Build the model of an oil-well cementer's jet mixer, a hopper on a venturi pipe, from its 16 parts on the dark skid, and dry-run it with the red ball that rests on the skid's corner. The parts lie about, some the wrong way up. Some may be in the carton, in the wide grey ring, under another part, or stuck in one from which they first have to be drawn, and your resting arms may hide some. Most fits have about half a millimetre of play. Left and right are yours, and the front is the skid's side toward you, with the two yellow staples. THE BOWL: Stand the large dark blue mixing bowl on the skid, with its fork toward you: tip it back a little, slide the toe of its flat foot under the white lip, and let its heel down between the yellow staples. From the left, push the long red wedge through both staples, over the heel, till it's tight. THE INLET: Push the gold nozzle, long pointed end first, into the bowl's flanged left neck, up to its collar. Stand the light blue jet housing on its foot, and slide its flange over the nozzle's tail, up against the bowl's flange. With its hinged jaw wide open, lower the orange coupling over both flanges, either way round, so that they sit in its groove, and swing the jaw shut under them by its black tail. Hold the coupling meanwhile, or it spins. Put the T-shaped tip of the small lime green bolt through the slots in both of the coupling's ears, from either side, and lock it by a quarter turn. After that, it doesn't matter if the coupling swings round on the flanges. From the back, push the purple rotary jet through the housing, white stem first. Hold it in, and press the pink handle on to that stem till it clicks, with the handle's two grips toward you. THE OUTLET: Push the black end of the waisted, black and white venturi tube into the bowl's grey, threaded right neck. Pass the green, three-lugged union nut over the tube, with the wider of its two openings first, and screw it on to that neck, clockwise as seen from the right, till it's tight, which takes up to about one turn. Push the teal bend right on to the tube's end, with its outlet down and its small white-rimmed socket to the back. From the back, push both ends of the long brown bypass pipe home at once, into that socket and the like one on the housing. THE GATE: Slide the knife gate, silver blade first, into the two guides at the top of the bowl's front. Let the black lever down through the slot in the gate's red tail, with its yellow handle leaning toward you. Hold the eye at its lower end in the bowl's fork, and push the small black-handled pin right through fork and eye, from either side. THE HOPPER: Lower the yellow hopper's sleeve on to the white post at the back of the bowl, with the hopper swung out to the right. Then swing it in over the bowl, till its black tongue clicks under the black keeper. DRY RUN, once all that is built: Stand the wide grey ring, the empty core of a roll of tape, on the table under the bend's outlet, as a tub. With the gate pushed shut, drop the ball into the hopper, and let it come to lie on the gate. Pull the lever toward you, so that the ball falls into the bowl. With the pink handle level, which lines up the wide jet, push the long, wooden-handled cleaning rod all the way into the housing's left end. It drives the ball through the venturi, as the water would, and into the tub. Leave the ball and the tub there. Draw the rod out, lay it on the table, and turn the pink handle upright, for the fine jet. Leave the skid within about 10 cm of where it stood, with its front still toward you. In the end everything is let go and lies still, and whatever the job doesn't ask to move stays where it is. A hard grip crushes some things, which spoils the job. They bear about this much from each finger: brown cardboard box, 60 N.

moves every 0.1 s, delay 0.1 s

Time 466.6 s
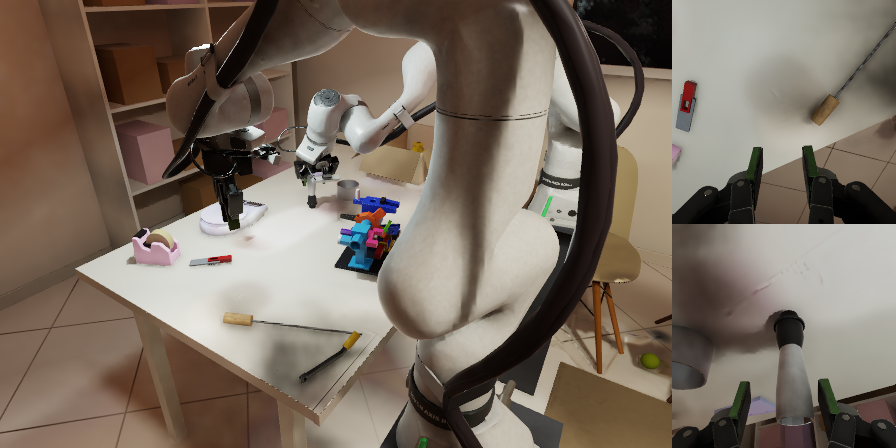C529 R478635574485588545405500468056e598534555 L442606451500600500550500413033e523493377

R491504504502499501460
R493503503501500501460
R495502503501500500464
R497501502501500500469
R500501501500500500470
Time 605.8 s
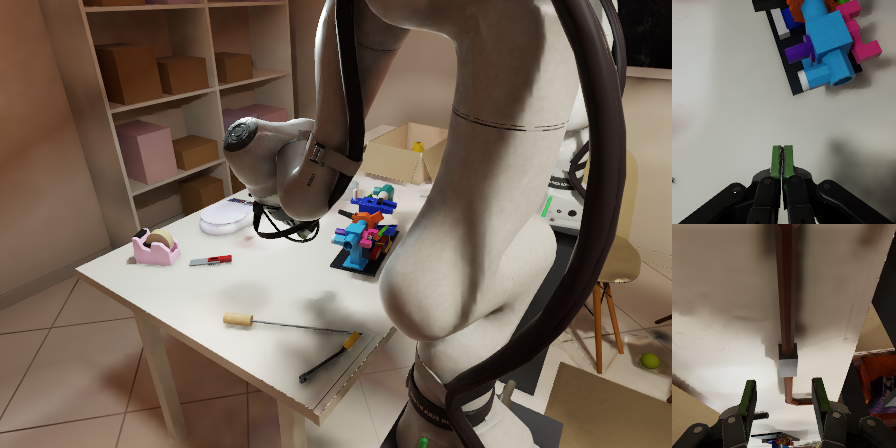C529 R642644634467586460576499436047e662494587 L480620465523583551579515441000e530491372

R495531486
R496528489502499497500
R499519493502500497500
R501512497502500497500
R502507499
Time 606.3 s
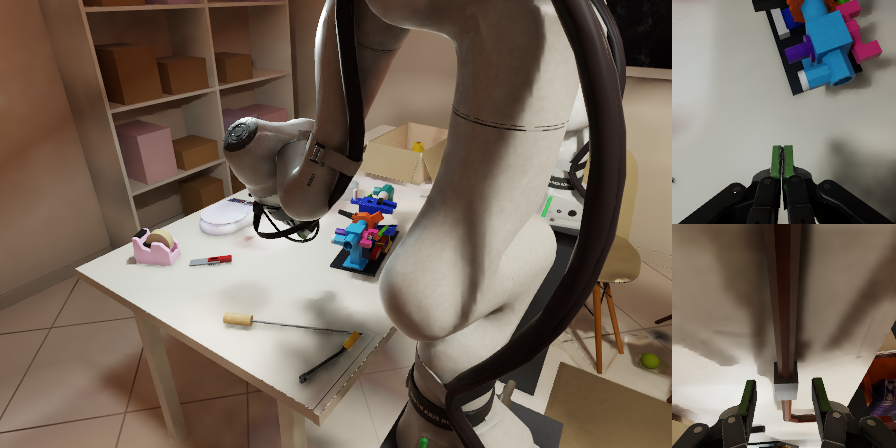C529 R639653630467585460577499436047e656497591 L480620465523583551579515441000e530491372

R502504500
R501504501502500499460
R501504501502500499460
R501503499502500499460
R502503498501500499465
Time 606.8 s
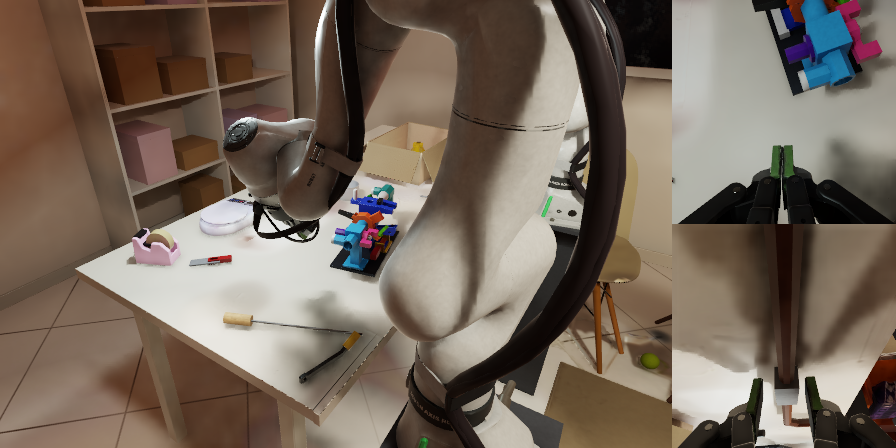C529 R639653630468586461577499436031e655497592 L480620465523583551579515441000e530491372

R502501498500500499474
R502500499500501500480
R502500499500500500480
R502500499500500500480
R502500499
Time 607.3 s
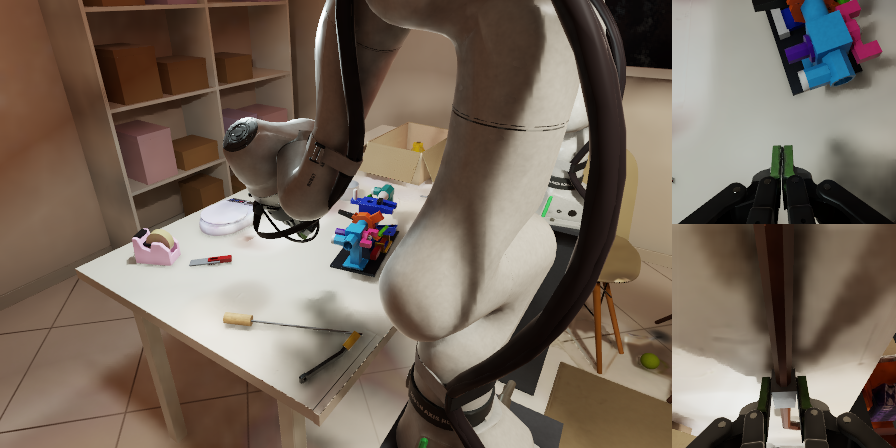C529 R639654630468586461577499436020e655497592 L480620465523583551579515441000e530491372

R502500499
R502500499
R502500499
R502497499
R502493499
R502482499
R502470499
R502471499
R500474498
R500481496
R501487495
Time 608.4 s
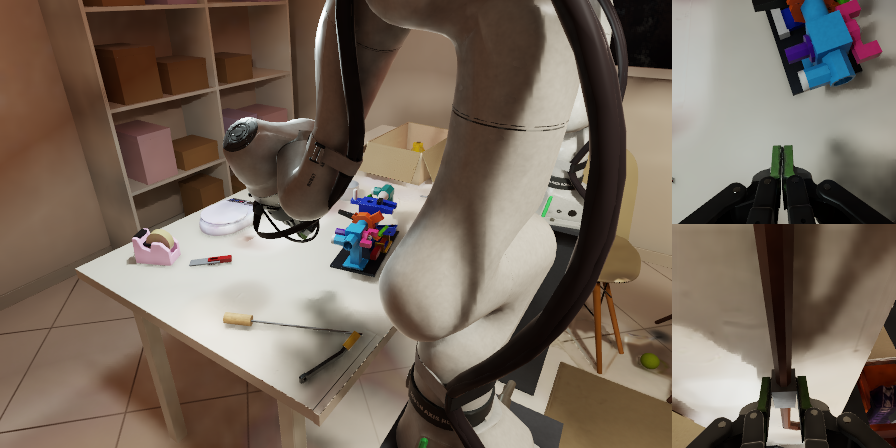C529 R639649631469587462578500437020e659495588 L480620465523583551579515441000e530491372

R502490495
R503491496
R501491497
R499492497
R498494498
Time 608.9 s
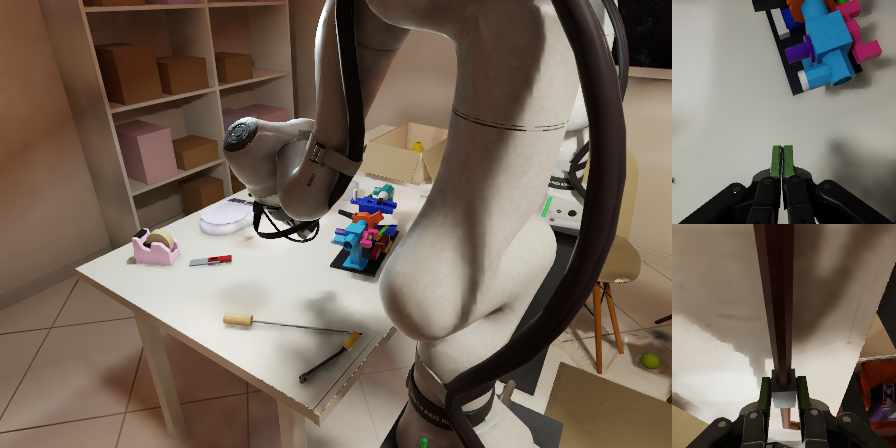C529 R640647630469587462577499436020e661494586 L480620465523583551579515441000e530491372

R499497498
hold
hold
R500502500
R500502501
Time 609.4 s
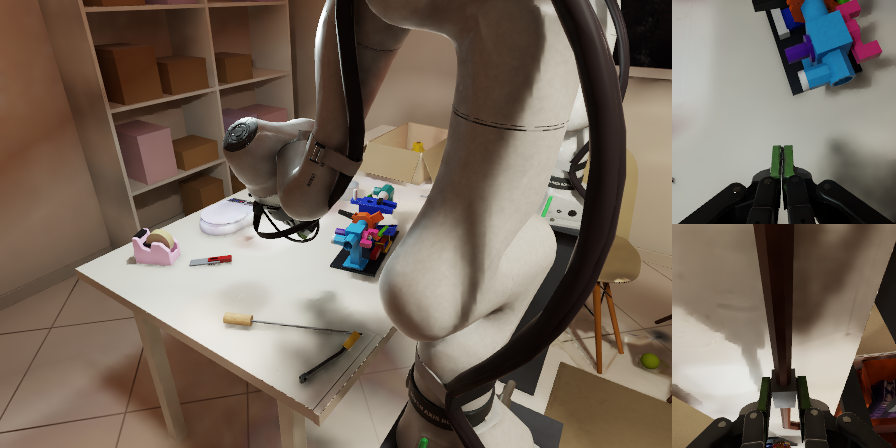C529 R640646629468586461577500436020e663493585 L480620465523583551579515441000e530491372

R500502501
R500502501
R500502501
R500502501
R500502501
R500502501
R500502501
R500502501
R500502501
R500501502
R500501502
R500500503
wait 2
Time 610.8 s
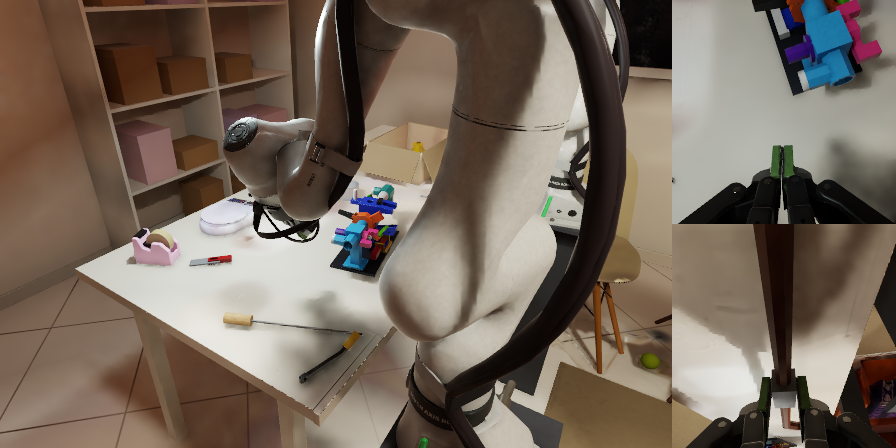C529 R640646630469586461577499436020e663493585 L480620465523583551579515441000e530491372

hold
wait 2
R493477495
R486454490
R480432486
R474416483501500502490
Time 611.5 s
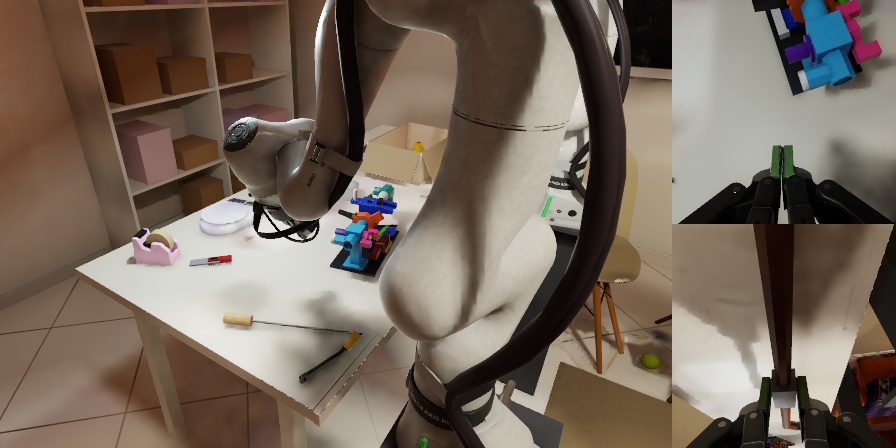C529 R639642629471587459578496437020e666493582 L480620465523583551579515441000e530491372

R480433484502501503490
R480434479503501503490
R481435475
R471438468502499500490
R463440463502498500490
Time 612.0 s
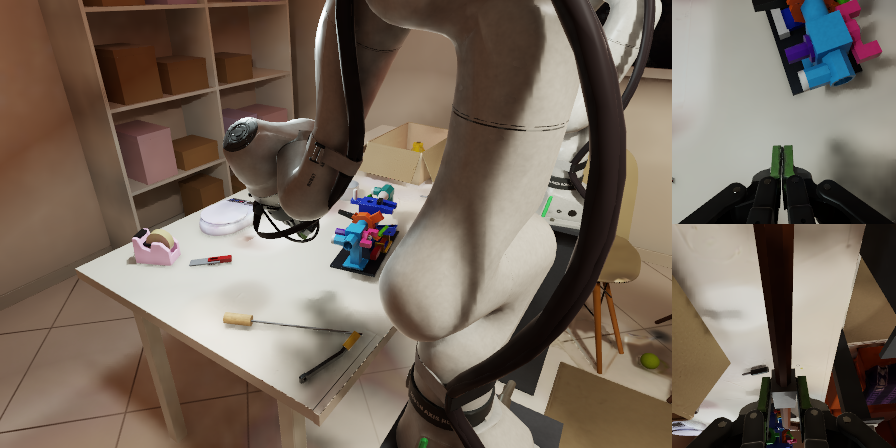C529 R629618625469586459578498438020e684490563 L480620465523583551579515441000e530491372

R461458461502498499490
R462475462502498499490
R462488463
R471494470501499500490
R470498473
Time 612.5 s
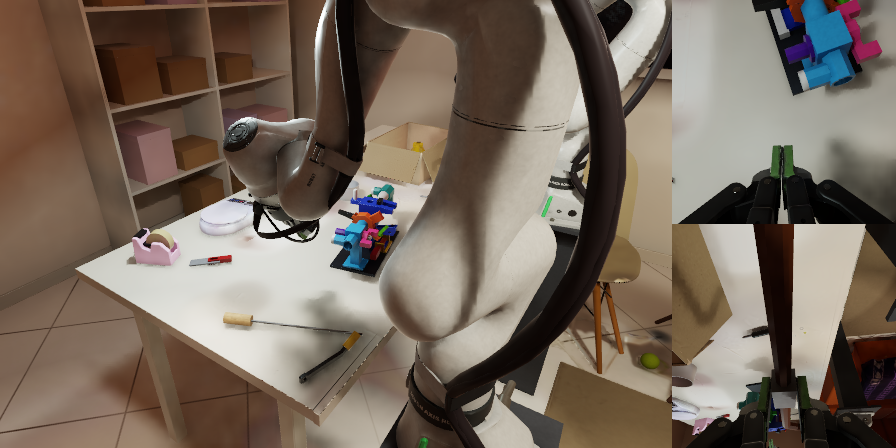C529 R615605613472586458581498441020e692492552 L480620465523583551579515441000e530491372

R467499475502500501490
R462500473502500501490
R468500477
R468501477502500500490
R466502477
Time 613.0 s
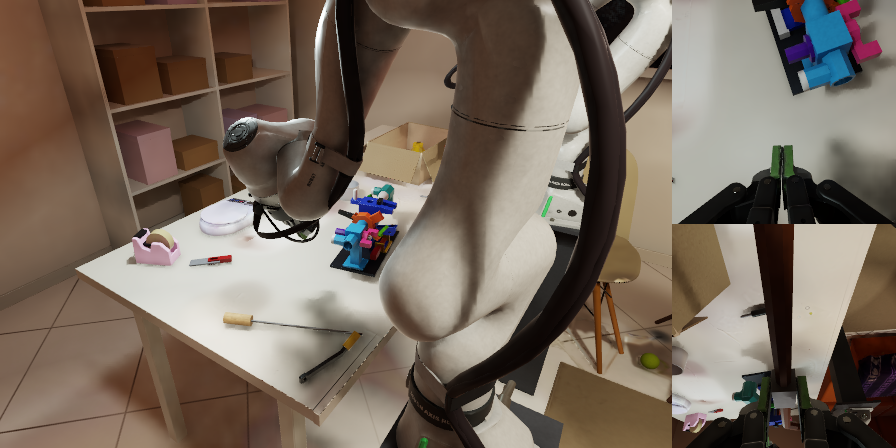C529 R603604604473586457583498444020e691492553 L480620465523583551579515441000e530491372

R462502475502500500490
R468504480
R467504479
R465503480502500500490
R460502478
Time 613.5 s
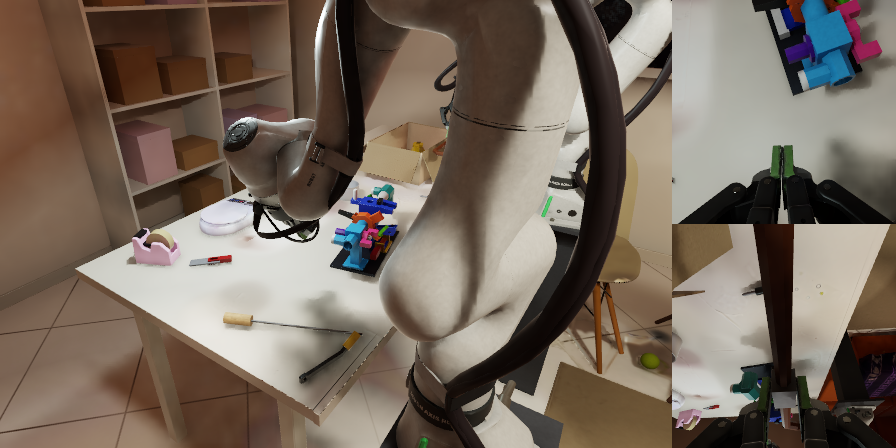C529 R591604594473586456584499446020e689491554 L480620465523583551579515441000e530491372

R465501483
R464502482501500499490
R462502481501500500490
R457502478501499500490
R464502483
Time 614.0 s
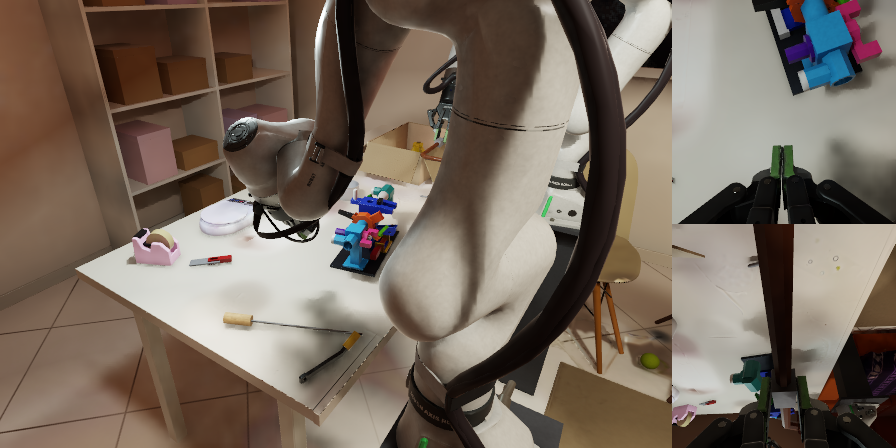C529 R581604587474586456585499448020e685490557 L480620465523583551579515441000e530491372

R462502482
R461502481501500500490
R457502478
R463502482
R462503481501500500490
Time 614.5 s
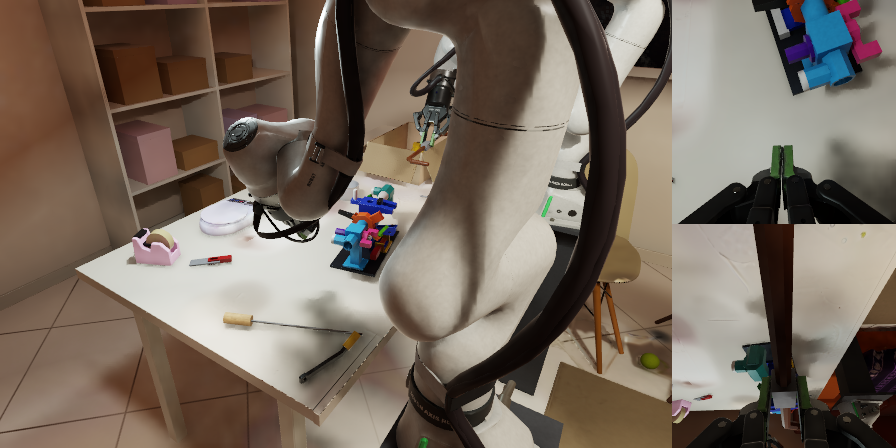C529 R568604578476586455587499451020e677489559 L480620465523583551579515441000e530491372

R460502481
R456502478501500500490
R462502482
R461502481501500500490
R459502480501500500490
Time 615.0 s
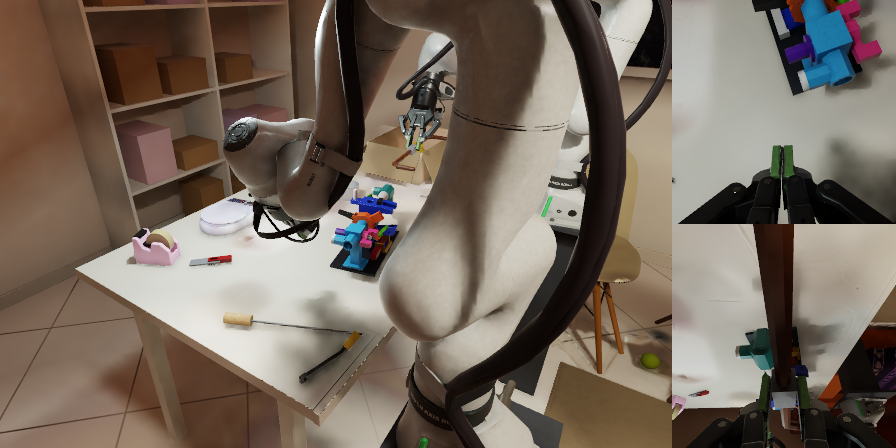C529 R555604568477586454589499454020e666489561 L480620465523583551579515441000e530491372

R455501477501500501490
R461501481
R460502479500500501490
R458501479
R454501476500500501490
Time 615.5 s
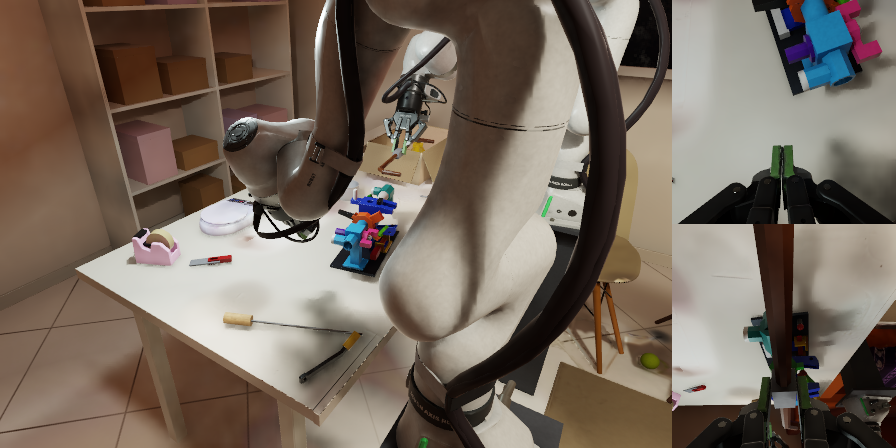C529 R543604560479586454590499456020e657490563 L480620465523583551579515441000e530491372

R461501481
R460501479501500501490
R458501479501500501490
R454500476501499501490
R461501481
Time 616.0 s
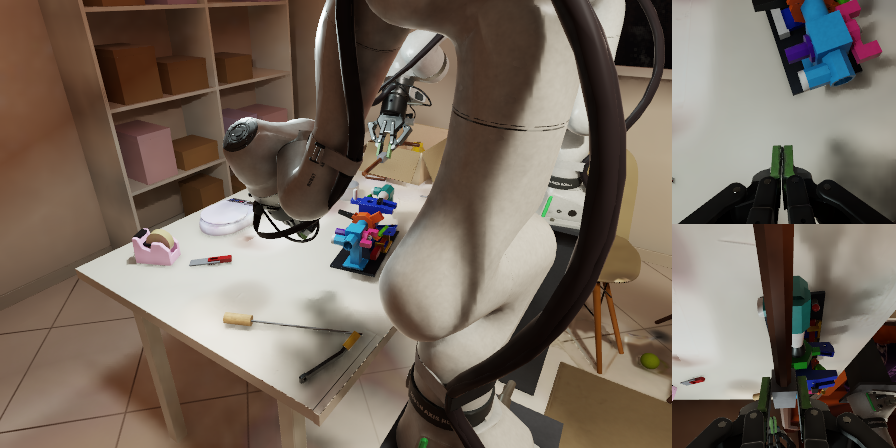C529 R531604551480586453591499459020e647493563 L480620465523583551579515441000e530491372

R460502481
R459503481502500500490
R455502478502499501490
R461501482
R460507482501499501490
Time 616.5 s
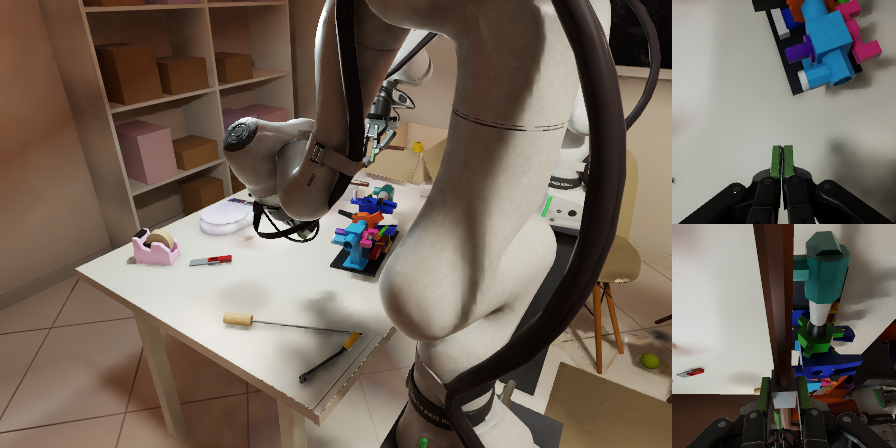C529 R518605542481585452592498461020e637497563 L480620465523583551579515441000e530491372

R459511482
R456515479501499501490
R462513483
R464520484
R466527486
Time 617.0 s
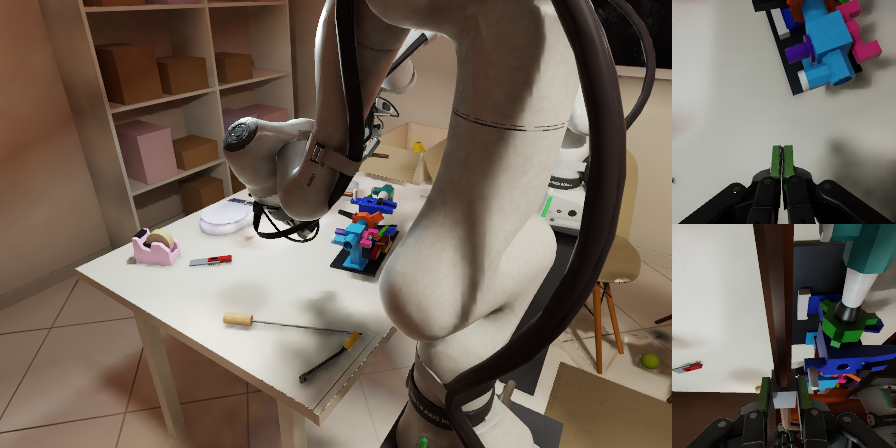C529 R508608535482585451593498464020e627502563 L480620465523583551579515441000e530491372

R465532485
R470527488
R472528489502501501490
R475527491
R476525492
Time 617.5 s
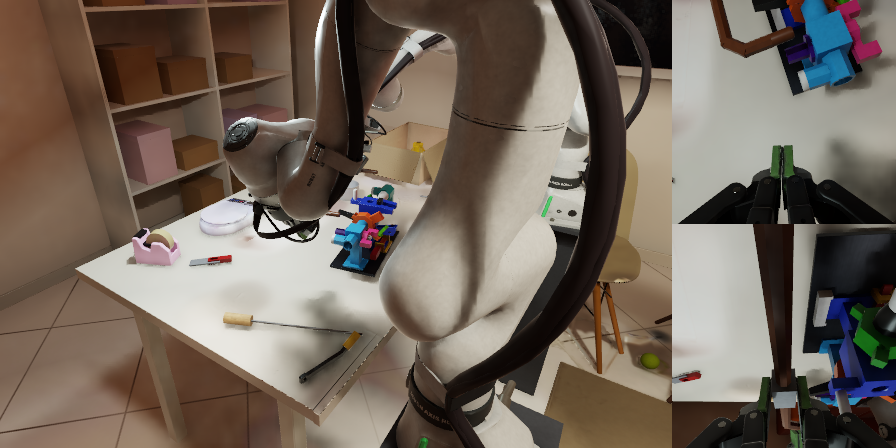C529 R499620529483586451593498465020e616511562 L480620465523583551579515441000e530491372

R478522493
R481518494
R483514495
R488509496
R492506496
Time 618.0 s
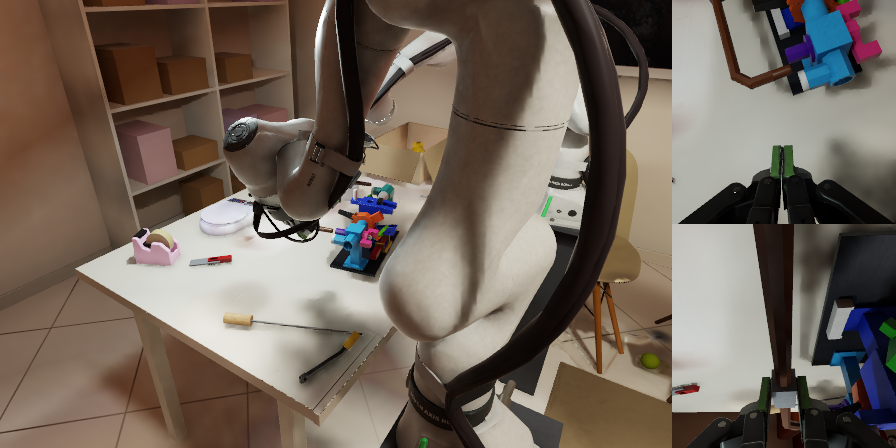C529 R495629527484586451594498465020e610517561 L480620465523583551579515441000e530491372

R495504495
R497503495501501502490
R498503495
R499503495
R499502497
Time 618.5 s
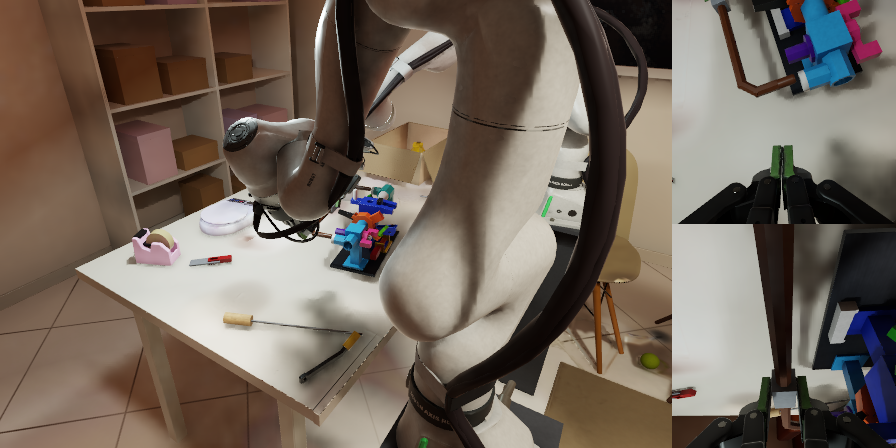C529 R495632525484586451594498465020e608519561 L480620465523583551579515441000e530491372

hold
R498499500
R498498501
R498497501
R500497500
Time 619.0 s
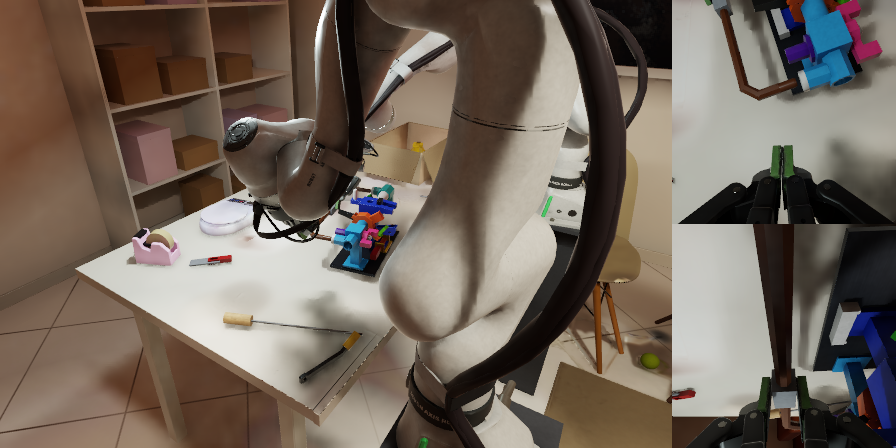C529 R494633524483586452593499464020e608519561 L480620465523583551579515441000e530491372

R501498501
R502498502
R502498503
R502497503
R502497502
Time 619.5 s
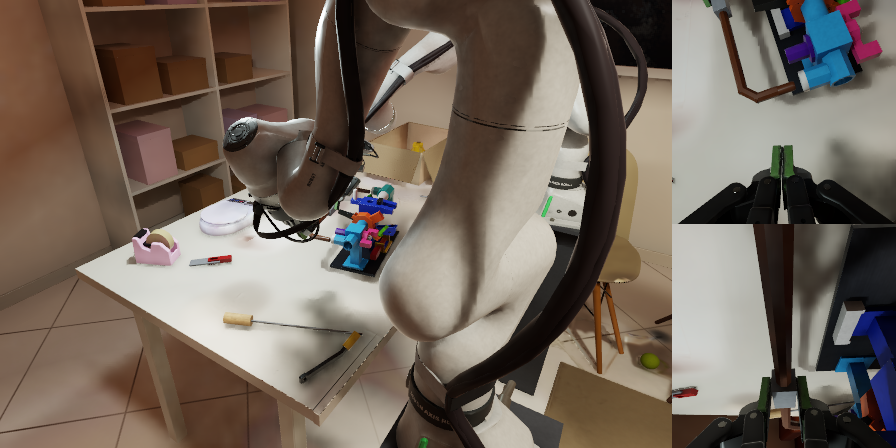C529 R494633524481586452593500464020e608519561 L480620465523583551579515441000e530491372

R502497501
R502498499
R502499499
hold
hold
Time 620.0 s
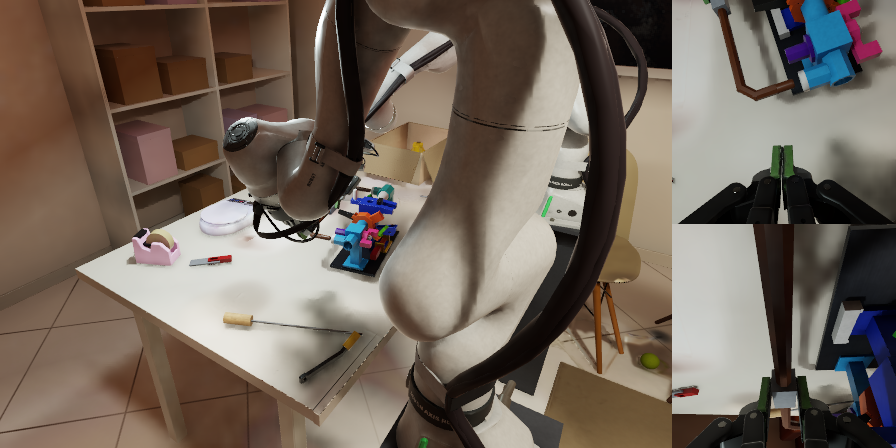C529 R494632524481586452593500464020e608519561 L480620465523583551579515441000e530491372

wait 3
R500499499
R499499498
R500499498
R500499498
R500499498
hold
R502500498
R503500497
R505500497
R505500497500500499490
R506500497
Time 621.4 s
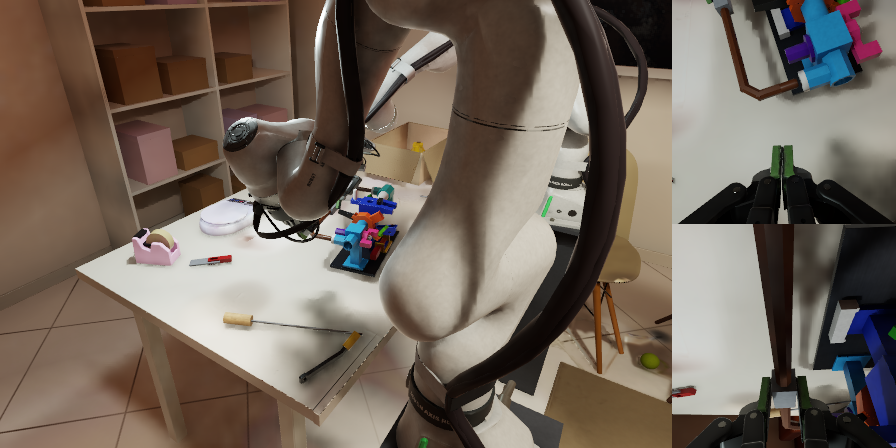C529 R495632523482586452593499464020e609518561 L480620465523583551579515441000e530491372

R506500497
R506500497
R506500497
R504500498
R503500498
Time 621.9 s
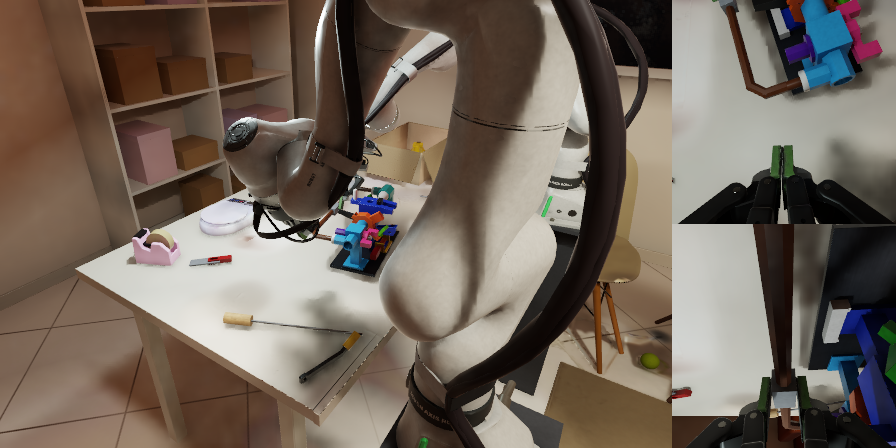C529 R497632523483586452593499464020e609517561 L480620465523583551579515441000e530491372

R502501499
hold
hold
hold
hold
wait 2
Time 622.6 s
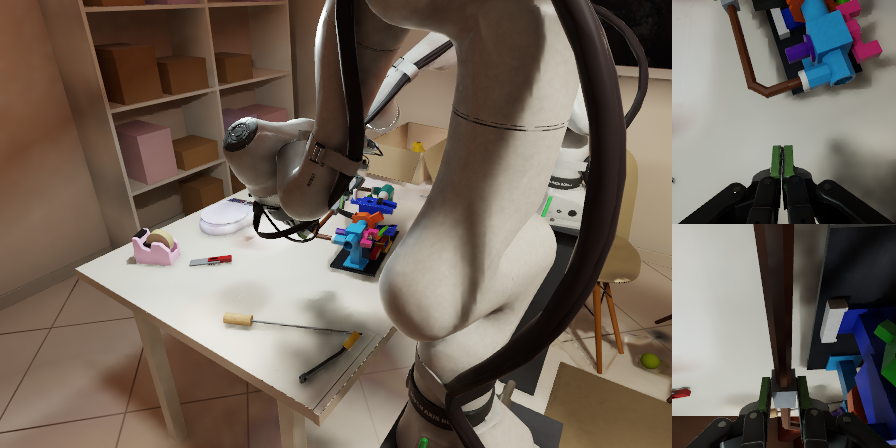C529 R497632523483586452593499464020e610517561 L480620465523583551579515441000e530491372

hold
hold
hold
hold
hold
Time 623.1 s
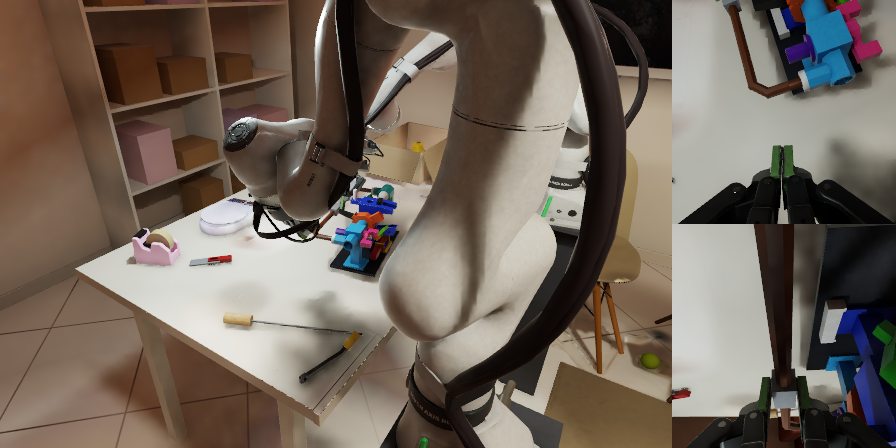C529 R498632522483586452593499463020e610517561 L480620465523583551579515441000e530491372

hold
R500499500
R501499500
R503498499
R505498499501499500490
R507498498
R509498498
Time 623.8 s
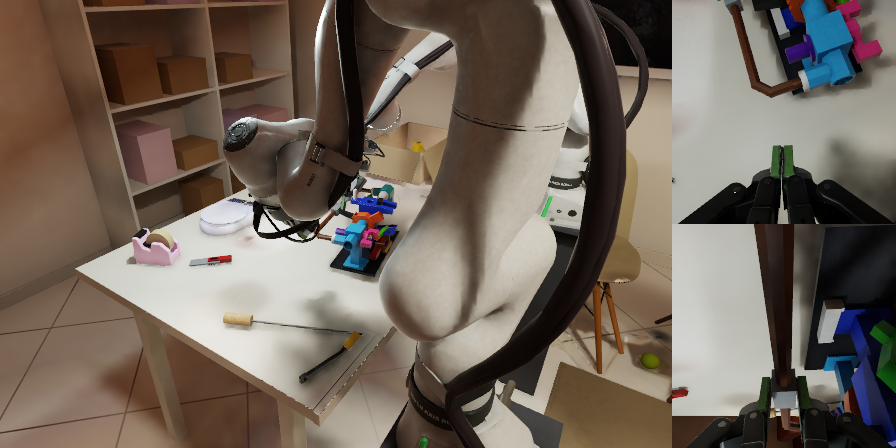C529 R498632522483586452593499464020e610516561 L480620465523583551579515441000e530491372

R510499497
R511499496500500499490
R513501495
R515502494499499497490
R515502493499499496490
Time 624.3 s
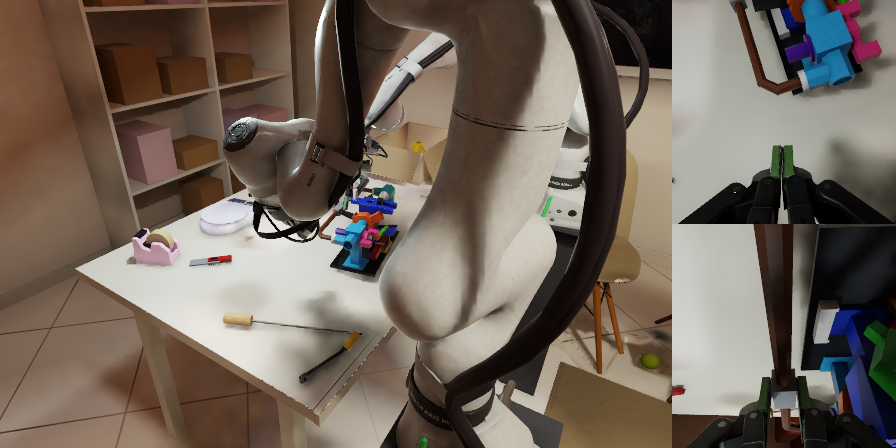C529 R500632521482586453594501465020e611515560 L480620465523583551579515441000e530491372

R517503492499499495490
R520504491499499494490
R521504490499499494490
R520504491499499494490
R520505491499499494490
R520505491499499494490
R520505491499499494490
R520505491499499494490
R520505491499499494490
R520505491499499494490
R520505491499499494490
R517503493499500495490
R514502495500501495490
R511500497501502496490
R509499498501503497490
R508499499501503497490
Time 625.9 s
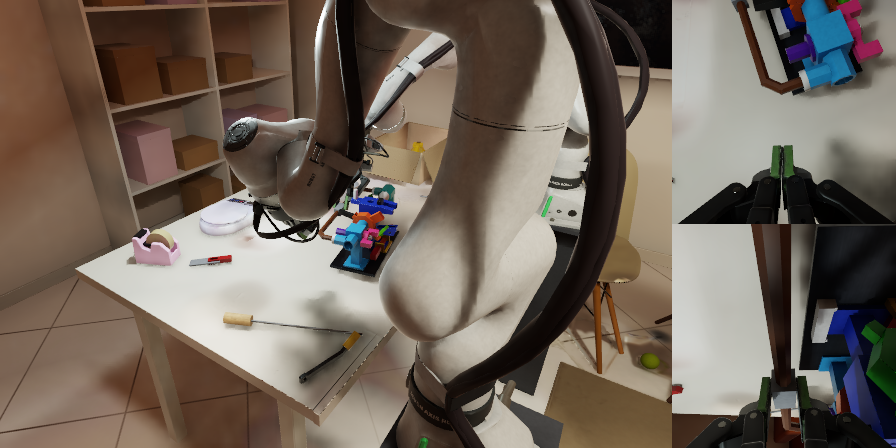C529 R500632521482586453594501466020e612515560 L480620465523583551579515441000e530491372

R510500498501503496490
R511501497500503495490
R513502495500503495490
R513502495500502495490
R512502495499502495490
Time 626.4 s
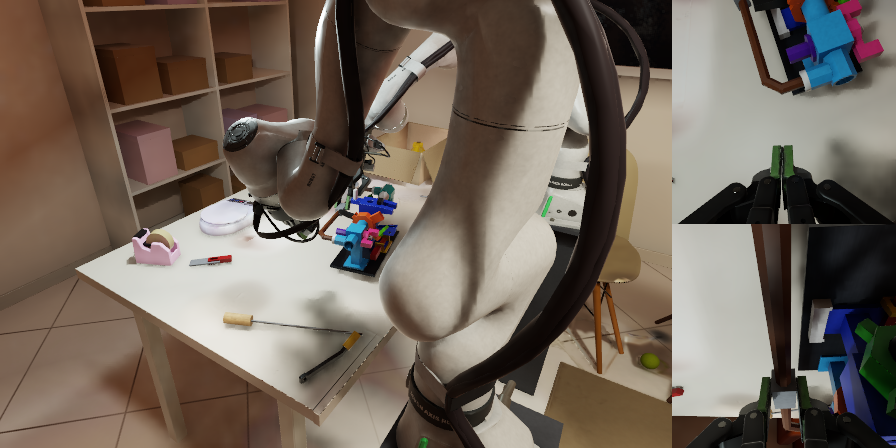C529 R501632521482587454593500464020e613514559 L480620465523583551579515441000e530491372

R512502495499502495490
R512502495499502495490
R512502495499502495490
R512502495499502495490
R512502495499502495490
R512502495499502495490
R512502495499502495490
R506501498500501498490
R500500502500500500490
R501500502500500500514
R501500501500500500509
R501500501500500500509
hold
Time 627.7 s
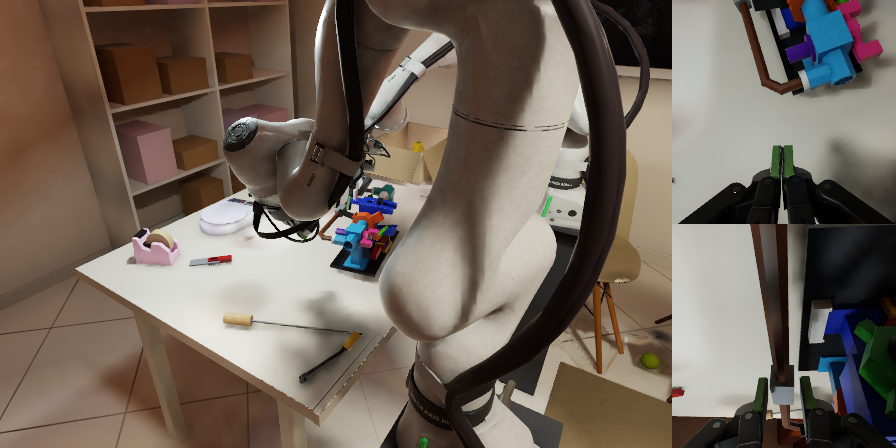C529 R502632521482587454593500464028e613514559 L480620465523583551579515441000e530491372

hold
hold
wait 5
R501494504
R503487507
R506474513
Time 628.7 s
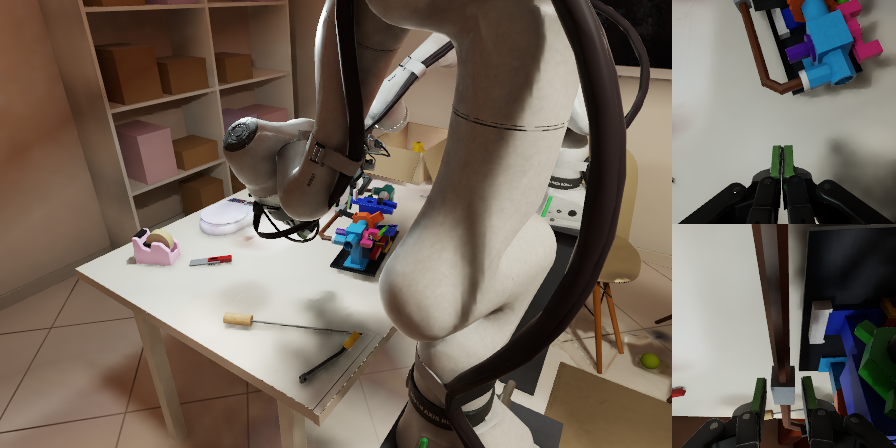C529 R501631522481587454593501463029e613513559 L480620465523583551579515441000e530491372

R509464518
R511466515
R524469514498503496500 L496502502498495499540
R536475511496507494500 L492504504496490498540
R545478510494510493500 L488506506494486497540
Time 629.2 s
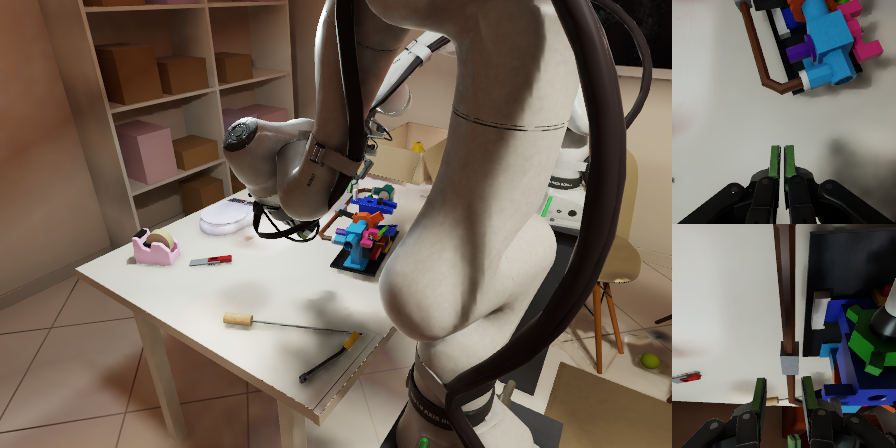C529 R502621527479586454592502462029e618508561 L480620465523583551580514441002e530491372

R550476508493512493500 L486507509493484497530
R552474508493513493500 L485508511492483498521
R552472507492513492500 L485509511491483498511
R552471507492514492500 L485510511491483498500
R551471507491514492500 L485510511491483498500
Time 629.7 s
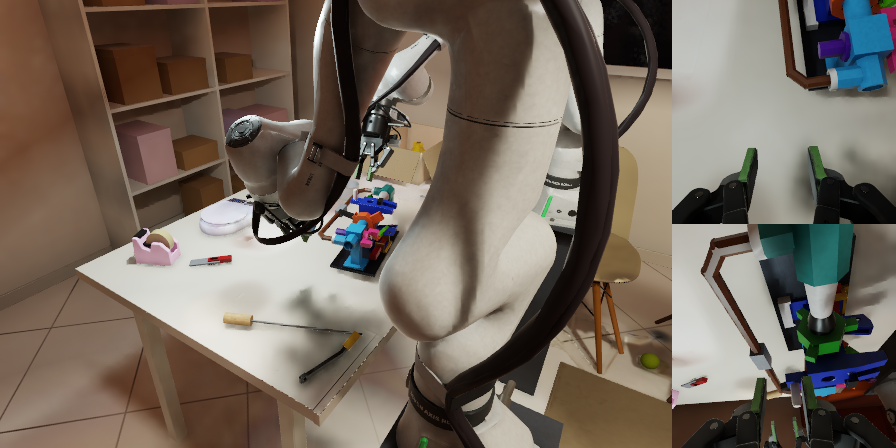C529 R516614531477585452586495450029e632499561 L475622466517585550590507457043e529491374

R550471507491514493500 L485510511491483498500
R550471507491513493500 L485509511491483498500
R550470507491513493500 L485509511492483498500
R549469507491513493500 L485509512492483499500
R548469507490514493500 L485509512492483499500
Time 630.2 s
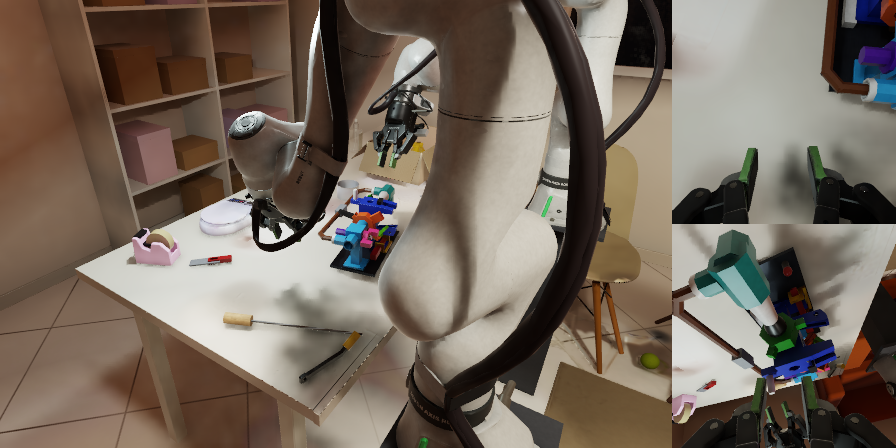C529 R534605536474582448575483436029e651492560 L470624469510589545598499479042e526493379

R548468507490514493500 L485509512493482499500
R547468507490514493500 L485509512493482500500
R534474503492510495500 L482510512493480500500
R521481500494506496500 L480510513493477500500
R510487497495503498500 L478511514493475500500
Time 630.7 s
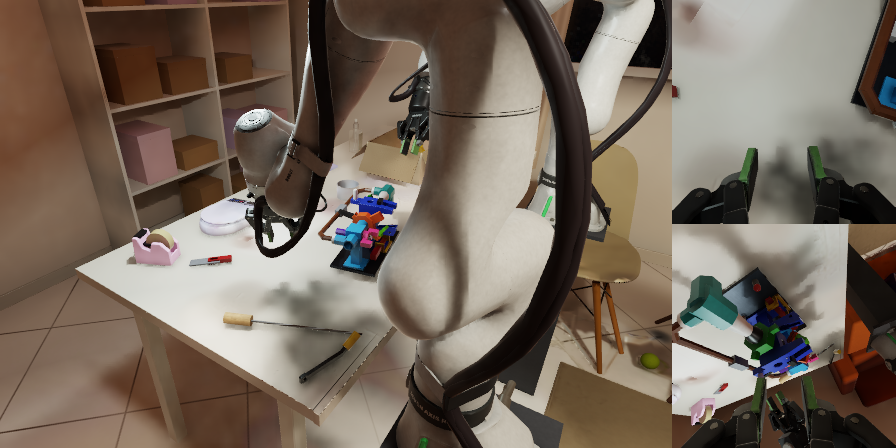C529 R549597540472579446564474428029e669489557 L465627472503592539600496502042e524495383

R503491496495502498500 L477511515493474500500
R499493496496501498500 L476511516494473500500
R498493496496501498500 L476511516495473501500
R497493497497500499500 L475511517495473502500
R496493497 L476511517496472502500
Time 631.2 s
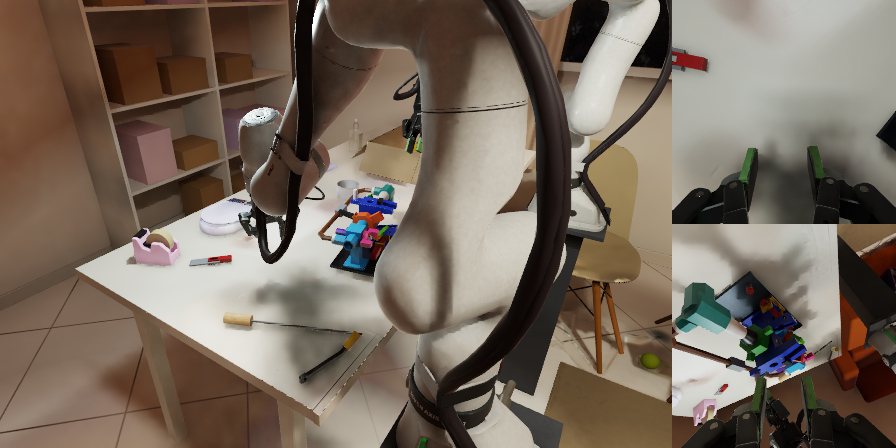C529 R552596539472579445562471427029e673489557 L458631475493595531594495535042e522498390

R496494498 L476511517496472503500
R496497498 L475511517497472503500
R498499499 L475510517498473504500
L475510518498473505500
R500502499 L474510518499473506500
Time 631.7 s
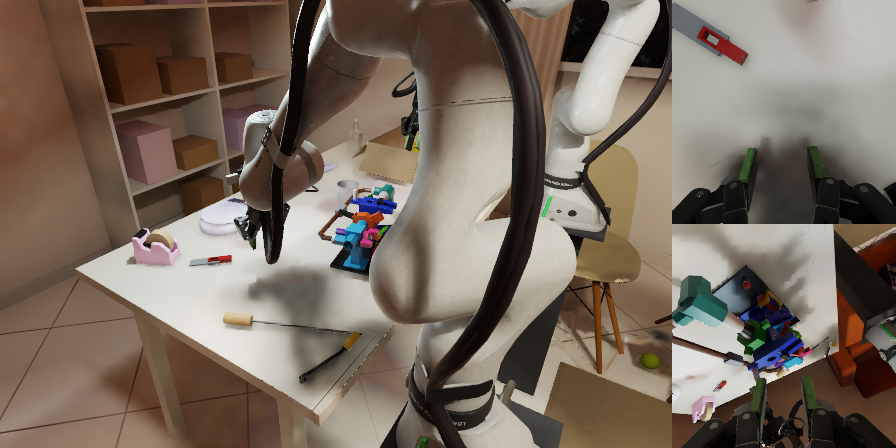C529 R551594539472578444562470428029e673489557 L451635479484596523575497566042e523502399

R500502499 L475509518499473506500
R500502499 L474509518500473507500
R500502499 L474509518500473507500
R500502499 L474509518500473508500
R499502500 L474509518500474508500
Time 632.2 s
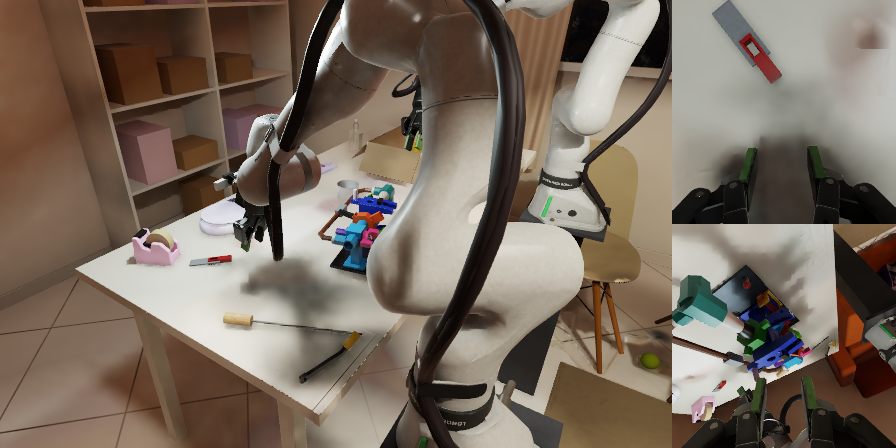C529 R551594539472578444562470428029e673489557 L444638483474595516551499586042e526508409

R499502500 L475508517501474508500
R499502501 L475508517502473508500
L476507517502475508500
L479506516502477507500
L482504516502481506500
